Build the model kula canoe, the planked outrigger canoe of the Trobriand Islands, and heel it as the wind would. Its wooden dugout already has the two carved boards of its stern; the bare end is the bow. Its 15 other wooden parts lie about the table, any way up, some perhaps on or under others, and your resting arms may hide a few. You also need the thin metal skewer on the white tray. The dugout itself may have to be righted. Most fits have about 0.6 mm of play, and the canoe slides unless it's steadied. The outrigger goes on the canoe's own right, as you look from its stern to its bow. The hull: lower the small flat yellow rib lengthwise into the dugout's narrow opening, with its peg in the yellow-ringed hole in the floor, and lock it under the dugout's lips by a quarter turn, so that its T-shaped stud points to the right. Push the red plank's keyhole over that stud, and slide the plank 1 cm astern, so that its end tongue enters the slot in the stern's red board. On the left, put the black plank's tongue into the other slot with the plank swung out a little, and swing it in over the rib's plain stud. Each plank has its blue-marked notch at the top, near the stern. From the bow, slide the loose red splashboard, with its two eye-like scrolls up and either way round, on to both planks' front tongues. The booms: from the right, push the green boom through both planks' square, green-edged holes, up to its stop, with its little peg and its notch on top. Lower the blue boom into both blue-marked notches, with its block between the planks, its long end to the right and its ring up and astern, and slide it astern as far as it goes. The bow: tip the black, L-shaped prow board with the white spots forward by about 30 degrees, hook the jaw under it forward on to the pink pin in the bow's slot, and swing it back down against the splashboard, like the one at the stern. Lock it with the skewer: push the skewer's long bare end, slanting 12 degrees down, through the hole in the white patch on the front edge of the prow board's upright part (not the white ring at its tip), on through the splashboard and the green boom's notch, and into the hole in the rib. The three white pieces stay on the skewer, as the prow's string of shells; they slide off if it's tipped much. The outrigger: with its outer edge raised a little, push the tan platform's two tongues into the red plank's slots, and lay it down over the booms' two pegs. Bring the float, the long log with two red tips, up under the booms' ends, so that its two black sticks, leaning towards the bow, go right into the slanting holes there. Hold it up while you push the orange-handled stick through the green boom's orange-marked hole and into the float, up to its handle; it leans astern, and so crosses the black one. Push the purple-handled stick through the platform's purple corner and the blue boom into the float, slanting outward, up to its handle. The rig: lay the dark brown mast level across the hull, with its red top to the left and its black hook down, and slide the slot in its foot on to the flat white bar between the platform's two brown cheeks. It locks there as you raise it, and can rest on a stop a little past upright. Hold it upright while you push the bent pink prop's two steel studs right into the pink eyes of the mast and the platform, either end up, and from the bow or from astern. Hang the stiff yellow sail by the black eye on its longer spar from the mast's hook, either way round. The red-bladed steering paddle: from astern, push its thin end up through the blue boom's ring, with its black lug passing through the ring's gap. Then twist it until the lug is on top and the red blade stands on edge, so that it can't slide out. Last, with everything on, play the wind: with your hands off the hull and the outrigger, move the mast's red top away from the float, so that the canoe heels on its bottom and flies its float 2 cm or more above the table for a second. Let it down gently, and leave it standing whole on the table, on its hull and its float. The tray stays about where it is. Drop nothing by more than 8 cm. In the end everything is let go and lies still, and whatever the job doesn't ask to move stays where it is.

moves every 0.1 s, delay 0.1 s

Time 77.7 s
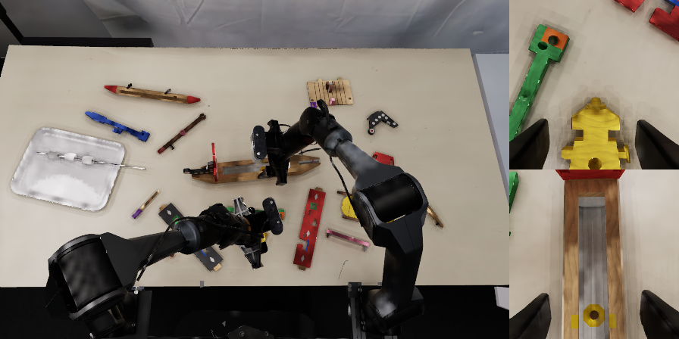C569 R511720333449586497490497599063 L512727291535593507526497403058

L504516499
L502510498
L501506498
L500505498
L499504499
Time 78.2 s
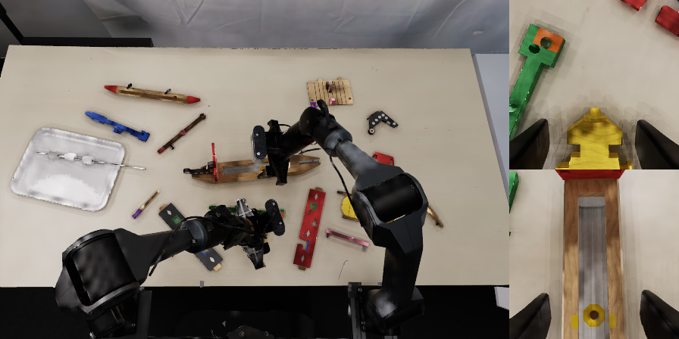C569 R511720333449586497490497599063 L514730291535593507526497403058

L499505499
L499505498
L499504499498500500460
L499502499499500500460
L499501500499500500460
L499501500499499500463
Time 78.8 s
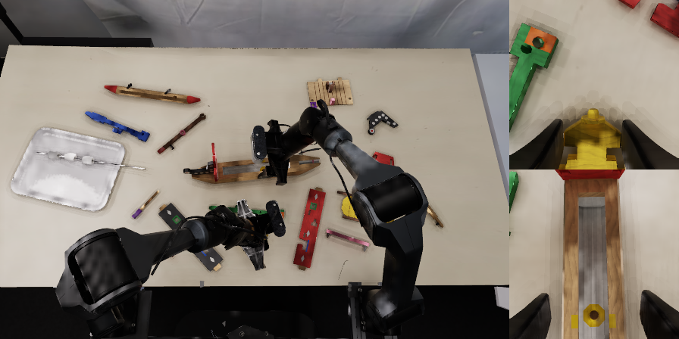C569 R511720333449586497490497599063 L514731290535594505525496403038

L499501500500499500463
L499501500500499500463
L499489500
L498477500
L498478499
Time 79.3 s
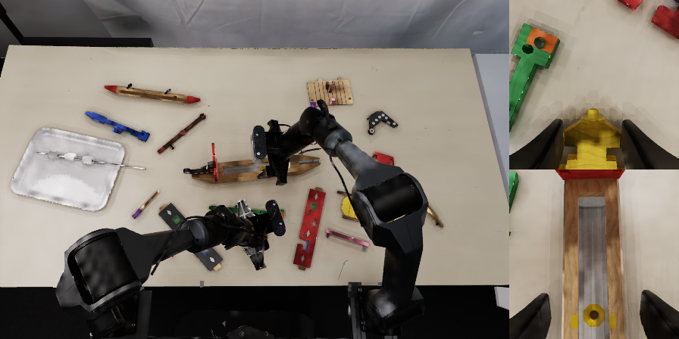C569 R511720333449586497490497599063 L514730290535593505526495404038

L499485500
L499493500
L499495500
L499495500
L499495500
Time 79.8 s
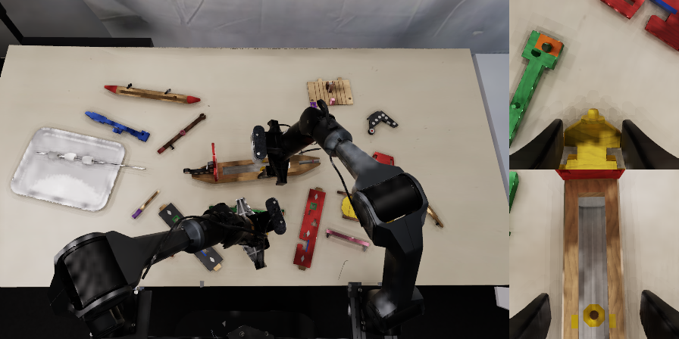C569 R511720333449586497490497599063 L514726290535593505526495404038

L499496500
L500497500
hold
hold
hold
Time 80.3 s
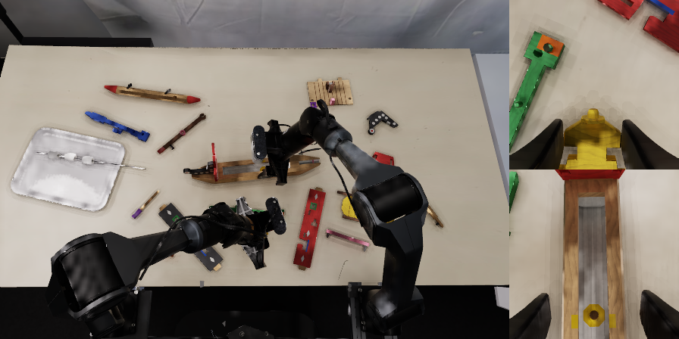C569 R511720333449586497490497599063 L514725290535594505526496404038

hold
R513492503503502496495 L496500504498497501490
R525484505506505491495 L492499507496495502490
R530482506506506489500 L491499509496493503490
R534481505507508488495 L490499509496492503490
R537481504508509487495 L489498510495491503490
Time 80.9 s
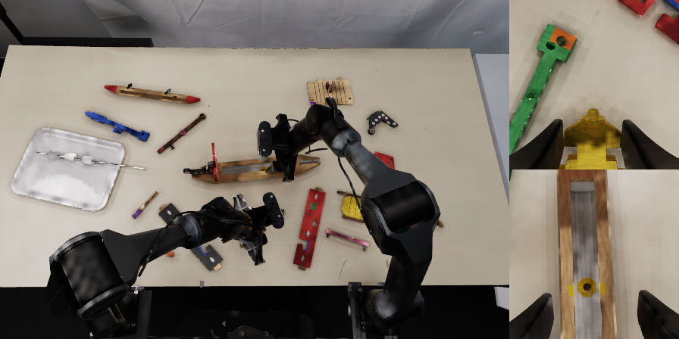C569 R517714335456590504493492599058 L512725292533594504531493405038

R534483502507508488500 L489499509496493503490
R530481494509507487500 L488499510496492504490
R526479485510507486500 L488499510495491504490
R519483484509505488500 L489499508496492503490
R511484478510503490489 L489499507496493503490
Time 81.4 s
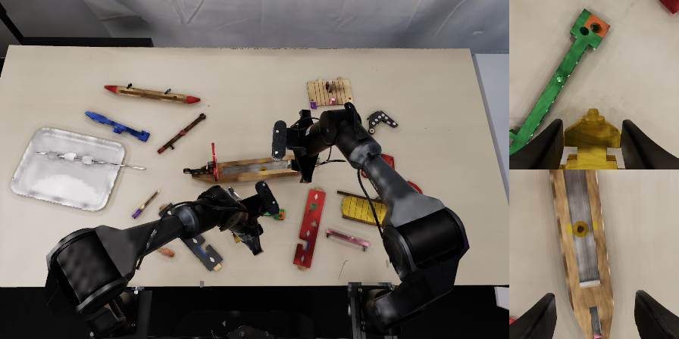C569 R530703332474595519501481598055 L507724296529596502542490410038

R507485472511501490489 L489499507497493503490
R506485470511500490495 L489498508497493503490
R504486472512499491500 L488496510497492502490
R502487474513498492500 L486494511497491501490
R500490478512496492495 L485492511498491501490
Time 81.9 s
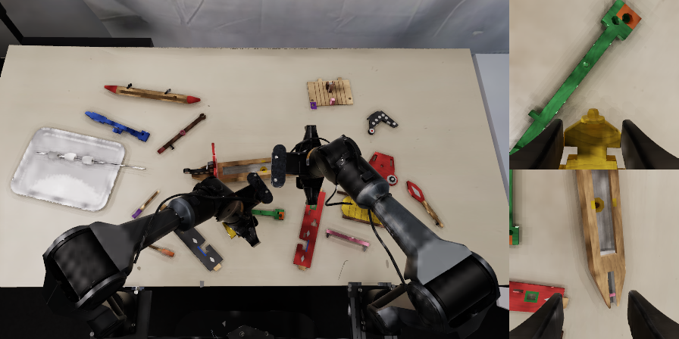C569 R534695320488594533498467594045 L503723300525597501552487415038

R497491481512494493495 L485491511499491500490
R493493483512491492500 L486490511500491499490
R489494484512489492500 L486490511501491499490
R485494486512487491493 L485489510501492499490
R483494487512487491493 L483490509501492498490
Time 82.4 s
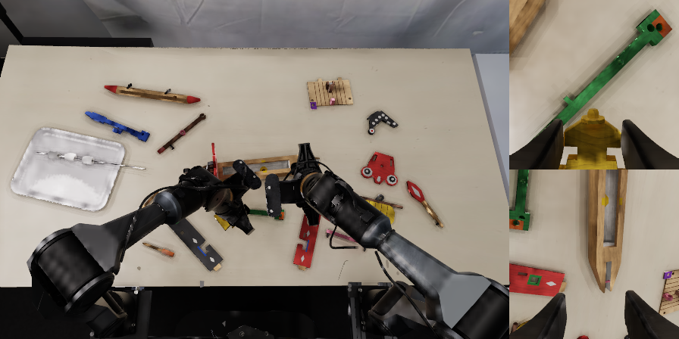C569 R532690312494588547484453587039 L497718305527596505562487422038

R481492486513486491490 L481488509502491498490
R480490485514485491493 L479488509502490497490
R479488485515484492491 L478486509503489496490
R478487485516484493493 L476485510504489496490
R480489487514486495500 L475481511504485493490
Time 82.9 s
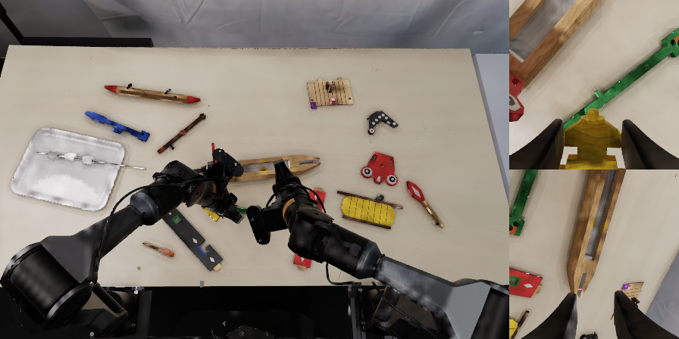C569 R522685306491578562461440570024 L490710310530594513571486431038

R483491489512489496500 L475478512504482491490
R485493490510490497500 L484481510500480489490
R486494490510491497500 L496484507496480487490
R486495489510491497500 L509489503491481486490
R486496489511490497500 L516492500488482485490
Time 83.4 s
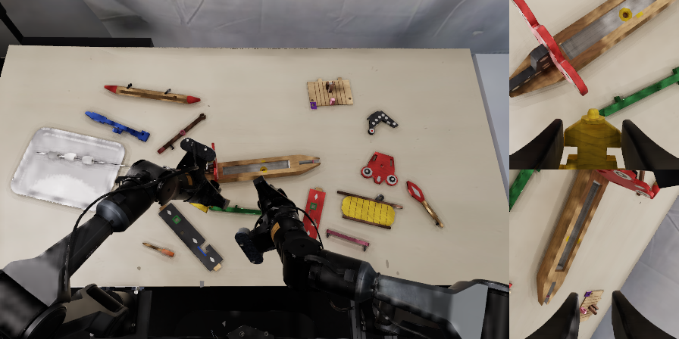C569 R514680301483567572449432552022 L482702314537590522584478449038

R486502489512490497500 L523492499485484485490
R486507489512490497500 L527495498483486485490
R489512491511491496500 L529496498481487486490
R491517492510491495500 L530496498481487486490
R492520492508491495500 L529495498482488487490
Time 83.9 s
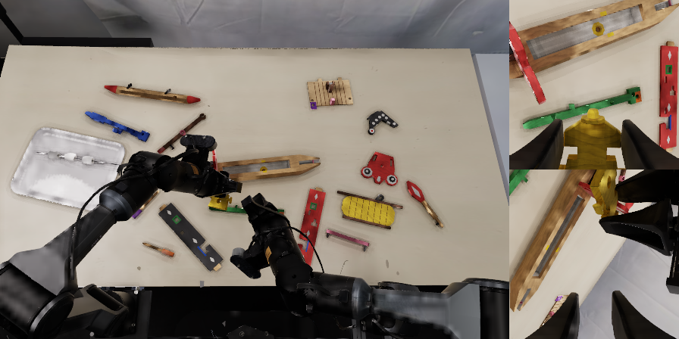C569 R509680297475556579441426534022 L491698313550585514585454474038

R492519492507492496500 L526495498484490488490
R491517493505492497500 L522495498486492490490
R492513494503494497500 L514498499490495493490
R494510496501496497500 L512499499492495495490
R496508496500497498500 L511499500492496495490
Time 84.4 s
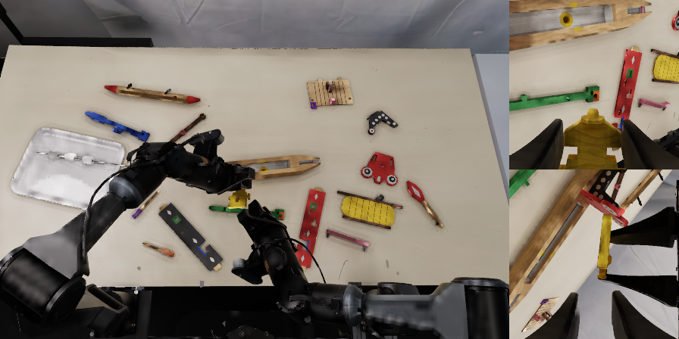C569 R508685295471550581437426523022 L499696313560580507580441492038

R497507497500498498500 L511499500492496495490
R497507497500498498500 L511499499493496495490
R497507497500497498500 L511499499493496495490
R498506498 L511499499493496495490
R499504498 L510499500493497496490
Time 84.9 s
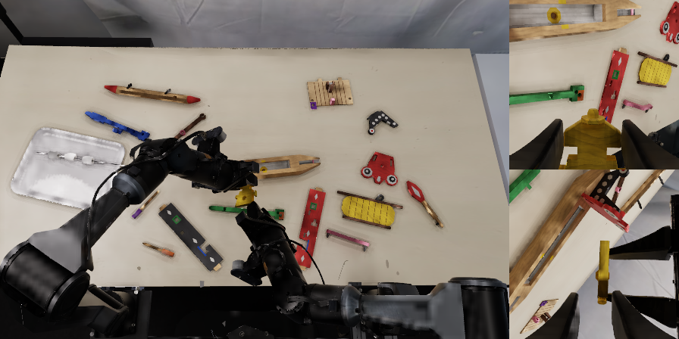C569 R507686295470550581436426522022 L503695313564577505577436501038

R499502499 L507500500495498497490
L505502499496499498490
L503502499
L503503499
L503503500
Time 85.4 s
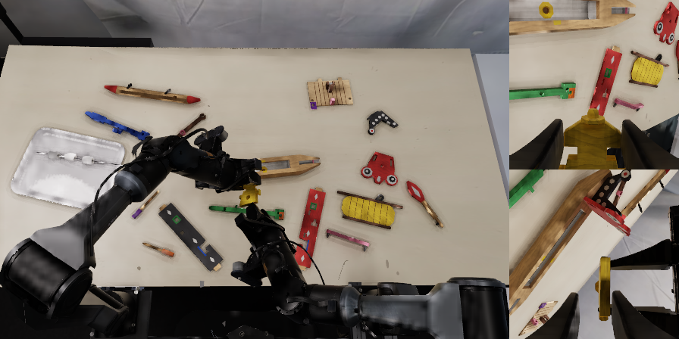C569 R507686294469551581435427521022 L504694313566575504575434505038

L503503500
L502502500
hold
hold
hold
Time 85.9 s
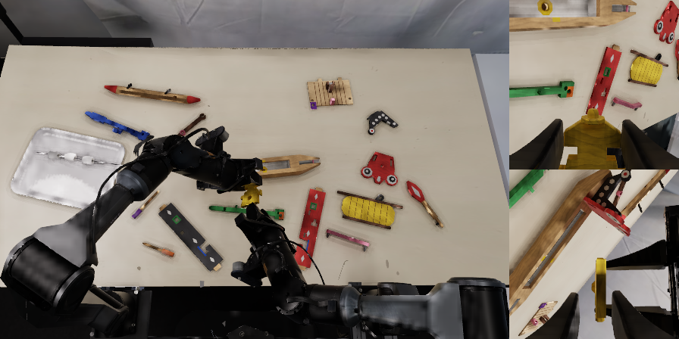C569 R507686294469551581435427521022 L505695312566575502575434507038

hold
R498502507
R497503513500501502500
R496504517
R497502514
R497502511
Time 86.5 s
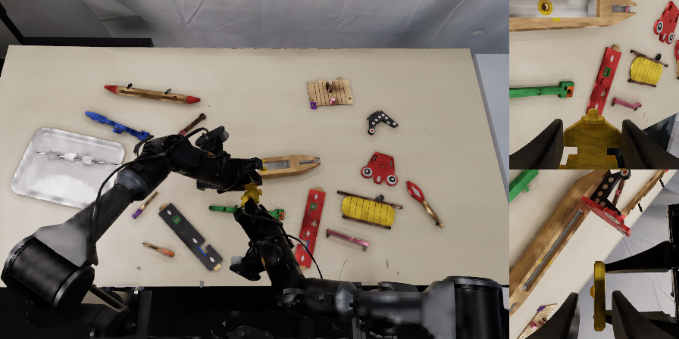C569 R506688298469551581436426522022 L505695313566575502575434507038

R497502509
R497502509
R496502510
R497500508
R497500507
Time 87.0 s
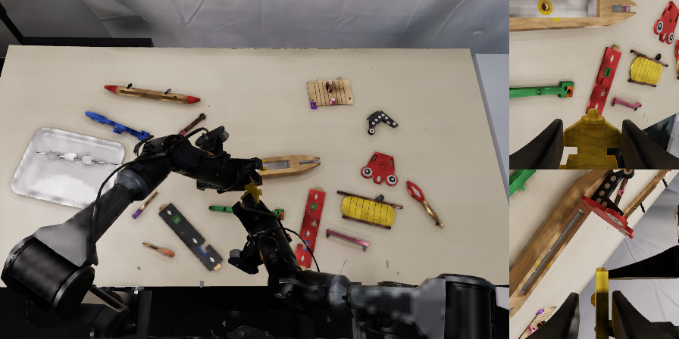C569 R505690301469551580436427522022 L505695313566575502575434507038

R497499508
R497499506
R497497505
R498496503
R498496503
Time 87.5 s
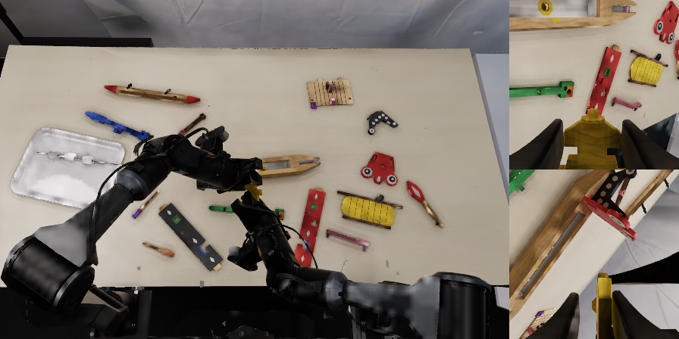C569 R505691302469551580436427522022 L505695313566575502575434507038

R498496503
R498496503
R499497502500500502477
R500498501500500501478
R500499501500500501492
R501500500500500500493
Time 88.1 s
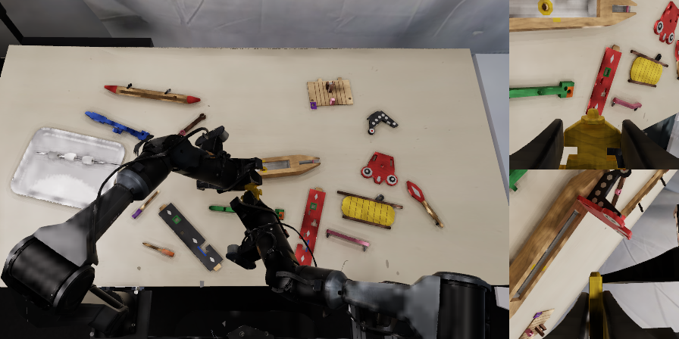C569 R504690303469550580437426522007 L505695313566575502575434507038

R501500500500500500493
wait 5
L500500500501500500514
L500500500501500500514
L500500500500500500511
hold
hold
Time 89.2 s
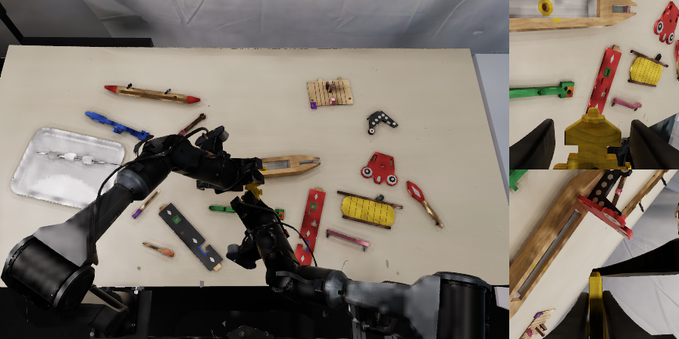C569 R504690303469550580437426522007 L505695313566575502575434507050

hold
L490488500
L481477500
L481476500
R504501505499504499493 L484471502503502502494
R509503509497507498493 L488467503505505504494
R513504513496510497493 L487479507509509506494
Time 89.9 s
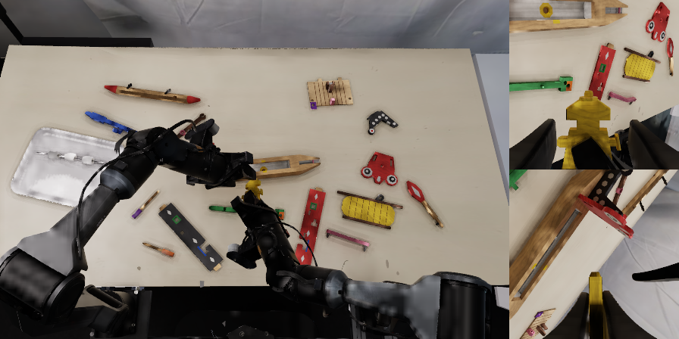C569 R505691304470551581437426523007 L500687313567574502574433504046

R514506514495512497493 L484495509511513507500
R518509517493515496493 L482510510513516508500
R522511518491517495493 L482516512514517509500
R525514518488518494493 L483518512514518509495
R526516516487519494493 L483519513513518509495
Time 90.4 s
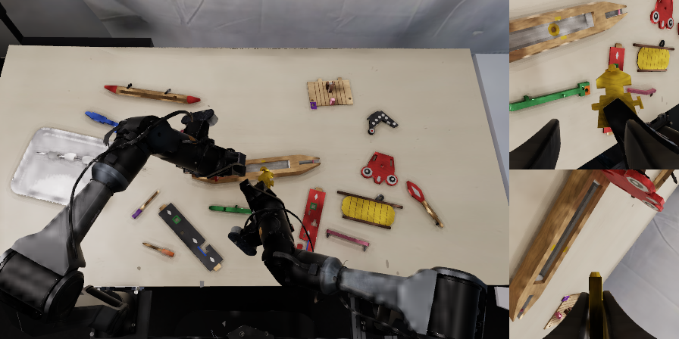C569 R511693310486559580440431541007 L495684317561579502578441479041

R525517513485519495493 L483519513513519509495
R524518510483518495493 L482519512513519509500
R522518507482517497493 L482518512512519509500
R519518505481516498493 L481518512512519509500
R515518502480515500493 L481519512511520509495
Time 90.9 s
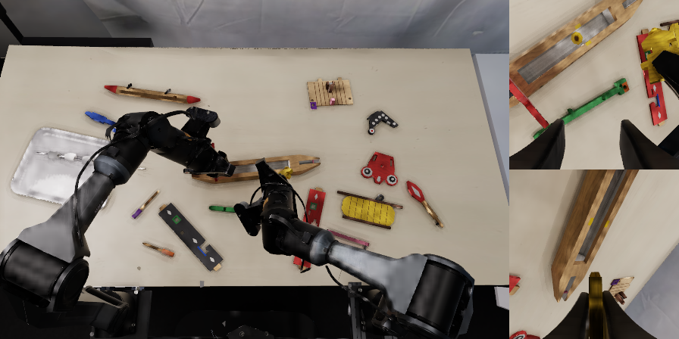C569 R521699316508575566451445568007 L490690321553585500573454449036

R512518501479514501493 L481518512511520509495
R507517499478512503493 L481518511511520509500
R504515498478511505493 L481517511511520509500
R499513498478509507493 L480517511510520508500
R496511498479508509493 L480518511510520508500
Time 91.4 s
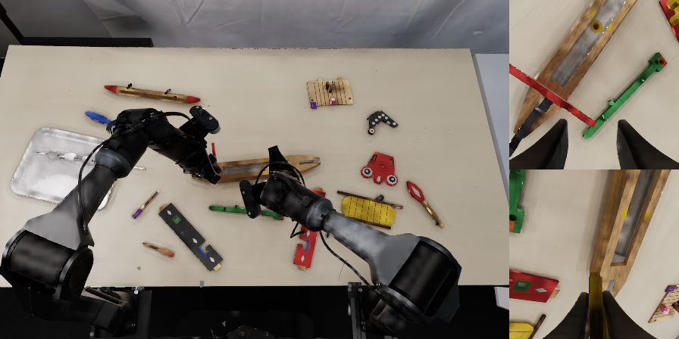C569 R526704317514590541468465588007 L484696324544590498558470425032

R492509500479507512493 L480518511509521508494
R489507501480506514493 L479518510509521509494
R485503504481504516493 L479519509508521509494
R483500506483503517493 L479518509508521508500
R481496509485502519493 L479519509507521508500
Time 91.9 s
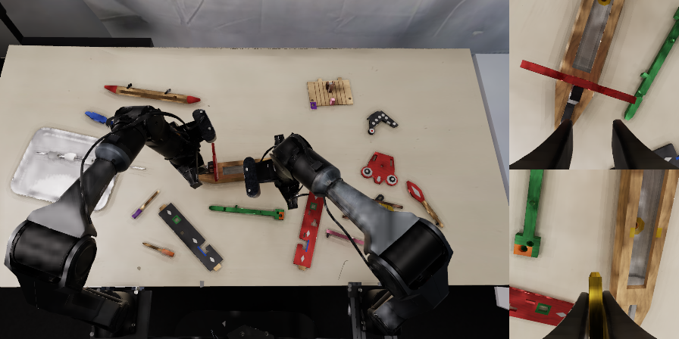C569 R524707319500599516482485597007 L477702326535593497534484408024

R480493511486502521493 L478521508507522508500
R480491513489501521493 L482532506505517507500
R481489514491500520493 L485540504503513505500
R484490511493500517493 L489539503502508504500
R485489513495499517493 L492526502501504503500
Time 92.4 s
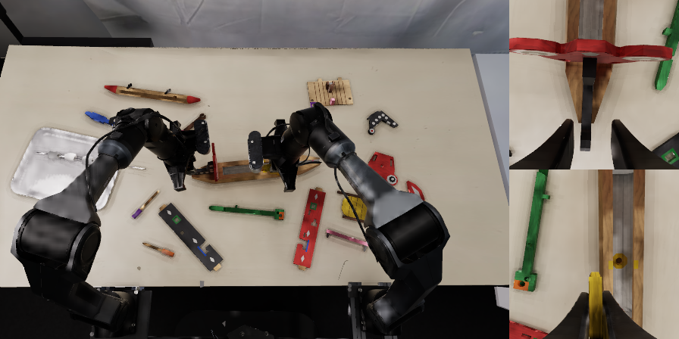C569 R518703325474597502489495599007 L472712328528596496511492401024

R486488515496499517493 L495513501
R487488515497499516493 L496506501
R490497511497499513493 L496505500
R492505507498499509493 L496505500
R493509504498499507493 L497505500
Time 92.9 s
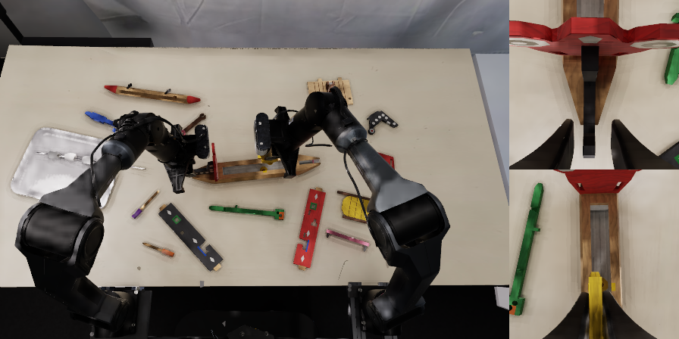C569 R515700331456590499490496599007 L471716328527596496508494401024

R494511504499499505493 L497504500
R495511504499500505493 L498503500
R495511505499500505493 L498502500
R495511505499501505493
R495510504499501504493
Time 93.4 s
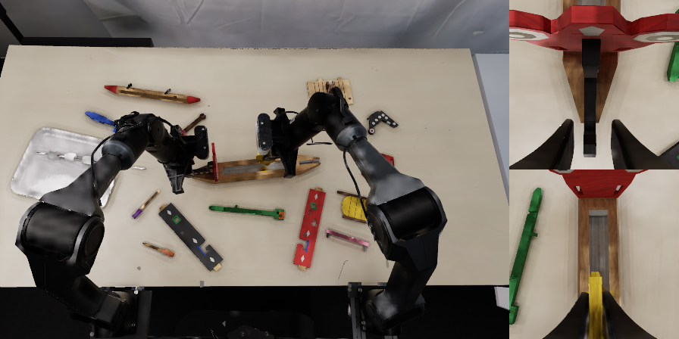C569 R514703332452588497489497599007 L471717328526596496508493401024

R496507503499500503493
R497504502
R497503501
R497502502
R496502501
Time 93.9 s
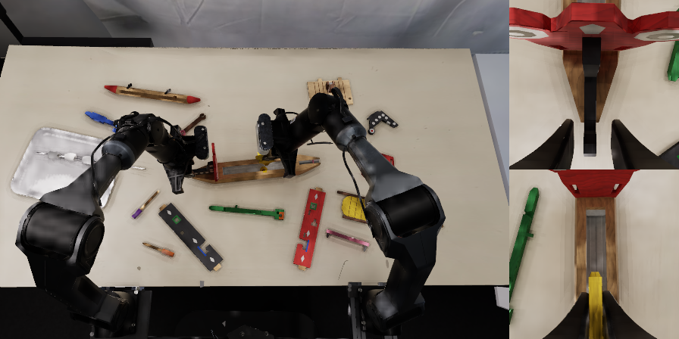C569 R514705332450587497489497599007 L470717328526596496509493401024

R497502501
R498501501
hold
hold
hold
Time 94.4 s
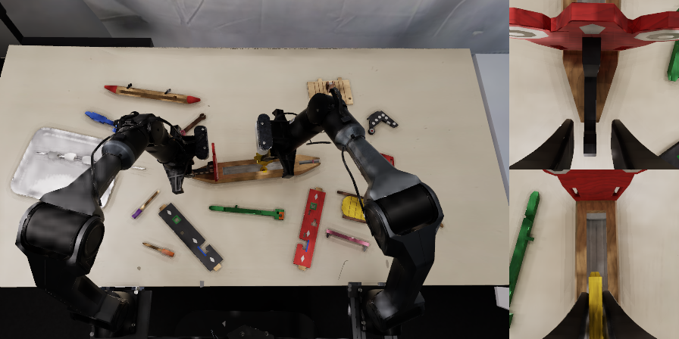C569 R513706332449586496489498599007 L470717328526596496509493401024

hold
R500503501 L504503501501500499500
R500506501 L507506502
R500507501 L508507502502500499500
R500508500500501500493 L508507501
R501509499 L508507500
R501509499 L508508499
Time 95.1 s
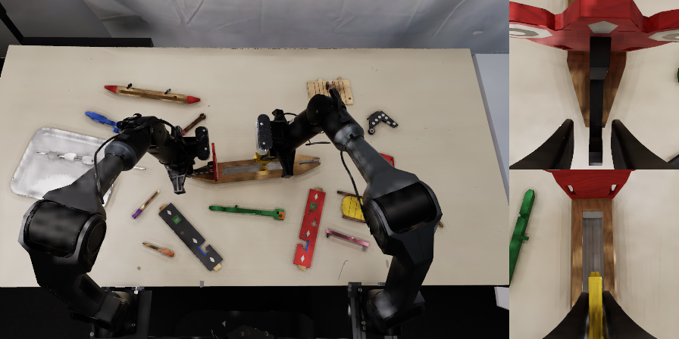C569 R513708333449586497489497599007 L471719330526597498509495401024

R500507498 L507505499
R500504498 L507504499
R500503498 L507504499
R500502498 L507503499
R501502498 L506501498
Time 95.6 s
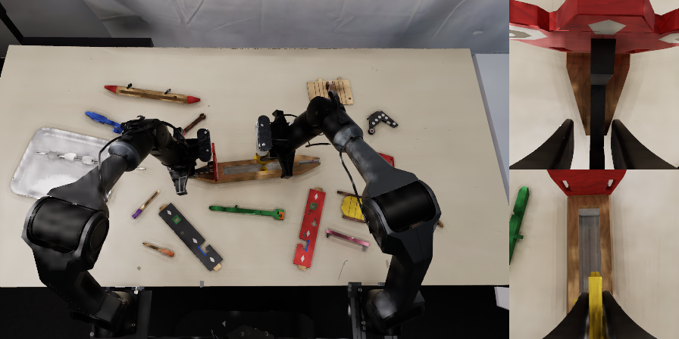C569 R513709334449586498490496599007 L471722330526597498509496401024

R501502498 L506499498
R500501498 L506499498
L506499499
L506499499
L505499499500501499477
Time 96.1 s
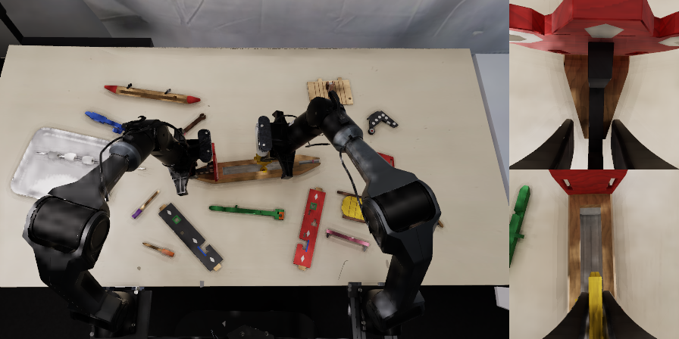C569 R513710333449586498490497599007 L472722329526597498509495401024

L503499499500500499477
L501500500500500500491
L501500500500500500492
L501500500500500500492
L501500500500500500492
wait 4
R501503499
R501506499
R501506499499501500493
R500507501
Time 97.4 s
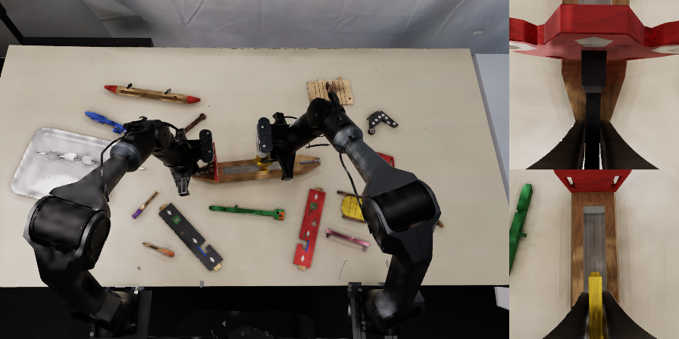C569 R513711332449586497490498599007 L473722329526596498509495400009

R500507502
R500507502
R500508502
R499508502
R499508502
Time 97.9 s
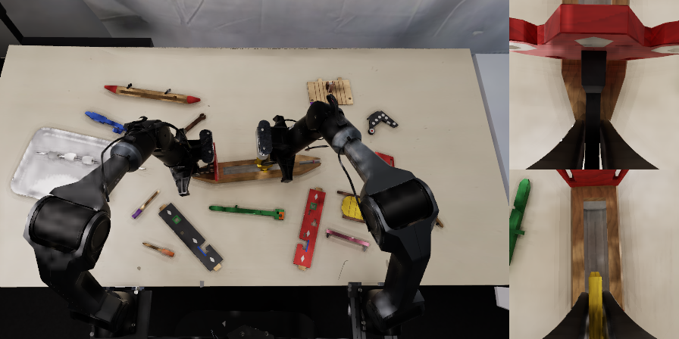C569 R514714332449586497491499600007 L473722329526596498509496400009

R499508502
R499508502
R499506502
R499506502
R499506502
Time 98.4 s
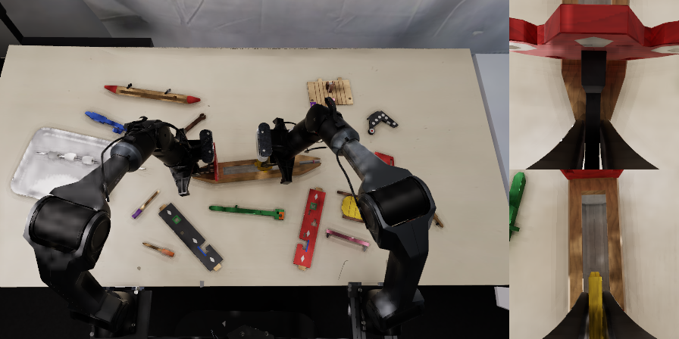C569 R514717332449586497491499600007 L473722329526596498509496400009

R499506502
R499506502
R499506501
R499506501
R499504501
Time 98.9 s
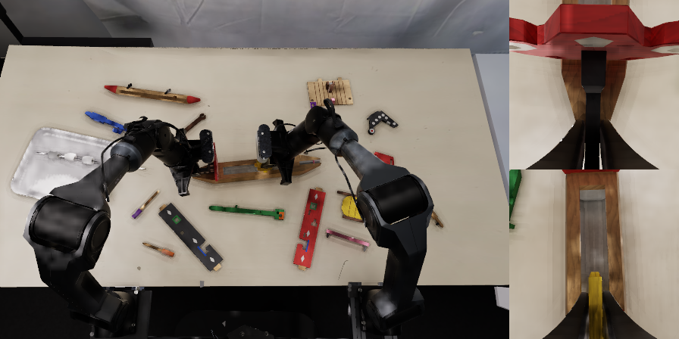C569 R514719333449586497491498600007 L473722329526596498509496400009

R499503501
hold
hold
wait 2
R499501501500506500493
R500500500500512500493
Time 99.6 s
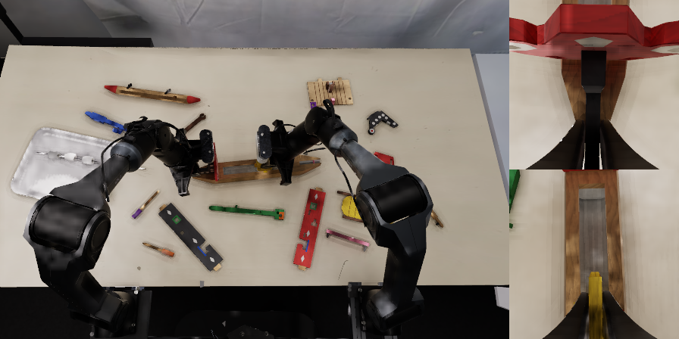C569 R513720333449586497491498600007 L473722329526596498509496400009

R500500500499517500493
R501500500499520499493
R501500501499520499493
R501500501499521499493
R501500500499520500493
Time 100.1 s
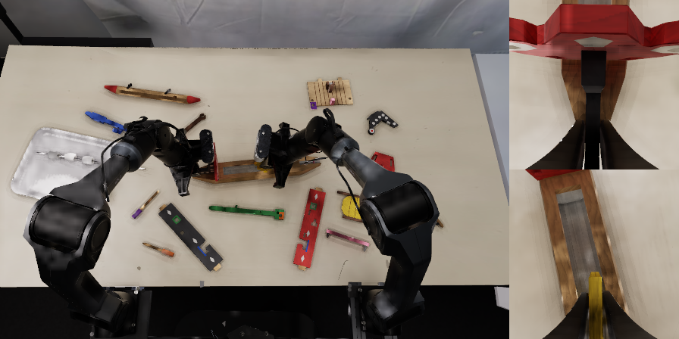C569 R514720333450586509514498599007 L473722329526596498509496400009

R501500500499521500493
R501500501499521500493
R501500501499521500493
R502500501500520500493
R502500501500520499493
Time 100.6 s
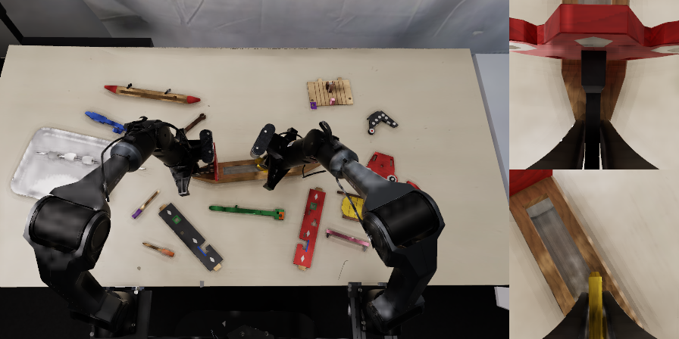C569 R514720333454586522542499591007 L473722329526596498509496400009

R502500501500520499493
R501500501500520499493
R502500501500520499493
R502500501500520500493
R502500500500519500493
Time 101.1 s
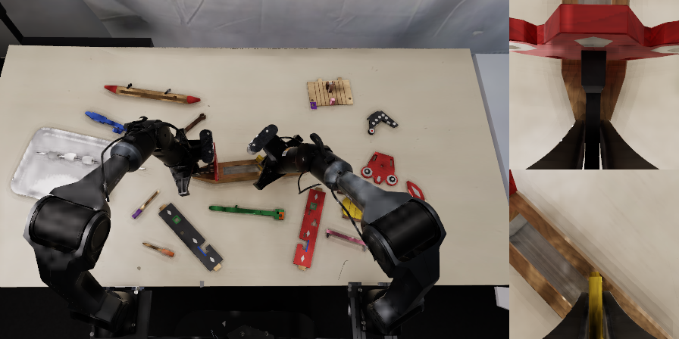C569 R514720333463587533565499576007 L473722329526596498509496400009

R502500500500518500493
R502500500500516500493
R502501500500515500493
R501501500500515500493
R501501499499515500493
